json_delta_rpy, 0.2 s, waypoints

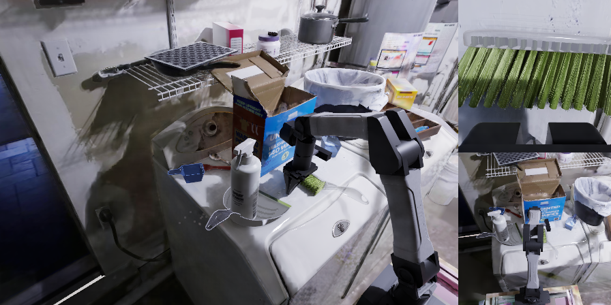R 399 -17 10, 0 -1 -100, -100 -4 0, 2. Camera 17 535 610, 65 -50 -57, -61 -79 1

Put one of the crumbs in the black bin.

{"arm": {"position": {"x": -7.9, "y": -16.6, "z": 77.7}, "rotation": {"roll": -5.3, "pitch": -2.8, "yaw": 2.6}, "grip": 0.00}}
